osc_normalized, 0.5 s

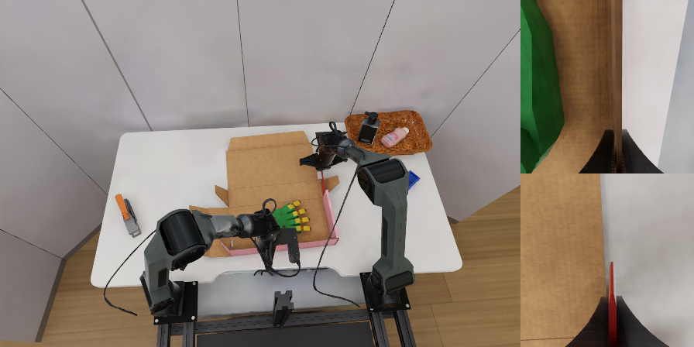R 427 -197 33, 15 0 -99, 3 -100 0, 2. L 133 17 48, 0 1 -100, -100 -6 0, 3. Camera -147 23 1051, 48 0 -88, -4 -100 -2

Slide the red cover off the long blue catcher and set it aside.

[-0.054, 0.007, -0.003, 0.004, -0.007, 0.028, 1.00, 0.001, 0.000, -0.004, 0.000, 0.000, 0.000, 1.00]
